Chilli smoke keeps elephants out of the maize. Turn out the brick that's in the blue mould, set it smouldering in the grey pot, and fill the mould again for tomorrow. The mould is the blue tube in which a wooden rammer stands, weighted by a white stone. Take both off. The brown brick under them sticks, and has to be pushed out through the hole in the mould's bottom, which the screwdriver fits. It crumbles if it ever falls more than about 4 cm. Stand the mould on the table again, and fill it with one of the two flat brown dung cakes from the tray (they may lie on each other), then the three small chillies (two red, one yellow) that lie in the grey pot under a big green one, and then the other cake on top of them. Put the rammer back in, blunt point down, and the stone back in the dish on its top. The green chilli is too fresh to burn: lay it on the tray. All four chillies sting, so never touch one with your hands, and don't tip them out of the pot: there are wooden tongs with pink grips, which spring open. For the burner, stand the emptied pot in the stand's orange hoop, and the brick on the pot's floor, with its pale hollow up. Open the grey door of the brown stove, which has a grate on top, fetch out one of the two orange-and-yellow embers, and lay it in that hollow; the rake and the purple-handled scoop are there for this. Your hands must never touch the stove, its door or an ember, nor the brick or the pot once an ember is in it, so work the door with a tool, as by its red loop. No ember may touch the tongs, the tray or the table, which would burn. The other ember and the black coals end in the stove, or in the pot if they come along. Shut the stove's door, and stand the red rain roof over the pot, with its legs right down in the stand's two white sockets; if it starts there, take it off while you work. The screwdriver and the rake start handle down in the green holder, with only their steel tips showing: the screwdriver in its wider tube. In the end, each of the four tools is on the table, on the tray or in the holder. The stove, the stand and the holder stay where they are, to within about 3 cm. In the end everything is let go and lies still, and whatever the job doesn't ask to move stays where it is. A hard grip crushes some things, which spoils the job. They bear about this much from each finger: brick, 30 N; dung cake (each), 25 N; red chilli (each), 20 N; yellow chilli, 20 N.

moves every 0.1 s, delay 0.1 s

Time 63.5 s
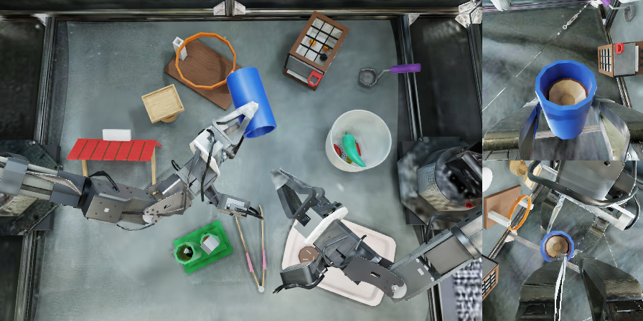C579 R518646277433527569452413487008 L511651304574505567493600500056

L502484501500500495490
L502486501499500496490
L502486501499500496490
L501487501499500496490
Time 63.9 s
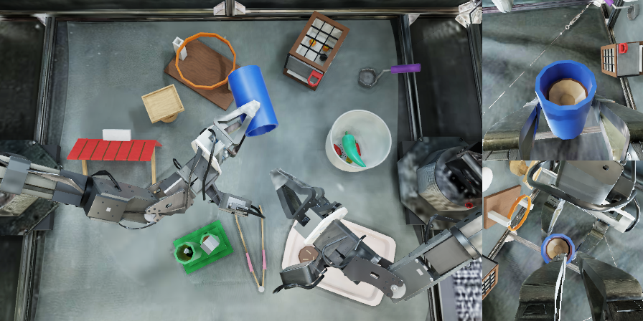C579 R518646277432526569452413486008 L512649304574504567494600501056

L500489501499500497490
L499492501
L499494501
L499497501
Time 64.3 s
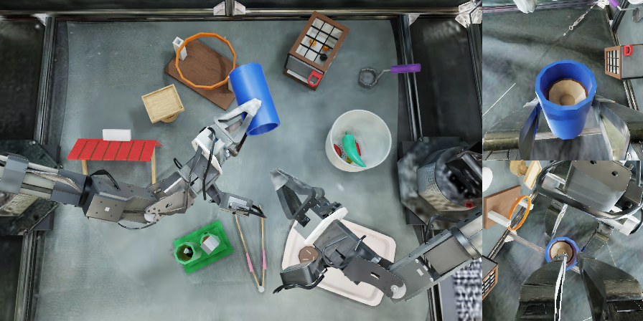C579 R518646276432526569452413486008 L512647304574502567496600501056

hold
hold
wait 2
R498502507502500500500 L500498501503499500490
R496503515505500501500 L500497501505499501490
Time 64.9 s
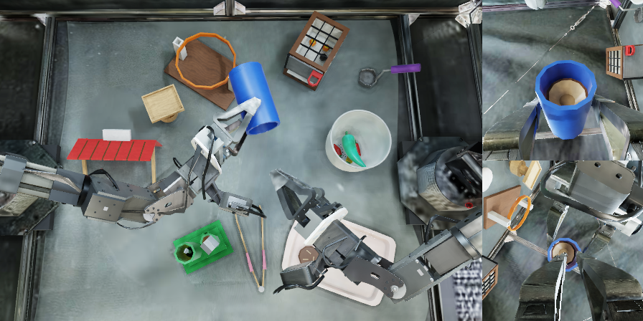C579 R518646276432526569453413485008 L512647304574502567497600501056

R495504521507501502500 L500496501507500502490
R495505525507502502500 L501497500508500503490
R495504523508502502500 L501498500509500503490
R495503521508501502500 L501498499510500503490
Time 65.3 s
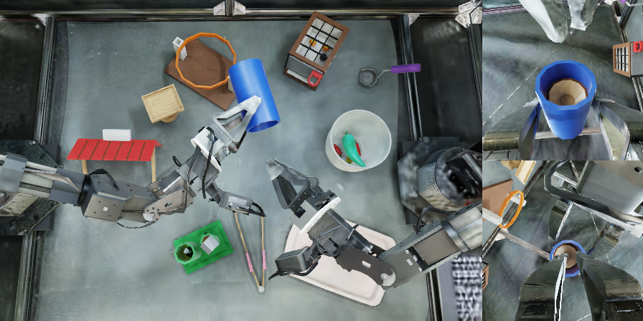C579 R516648282431519570455413479008 L512644304574498567496600507056

R496503519510501502500 L501498499511500504490
R497501517511501502500 L501500499513500505490
R499499513512501503500 L501502498514500506490
R500498511513502503500 L501503498514499507490
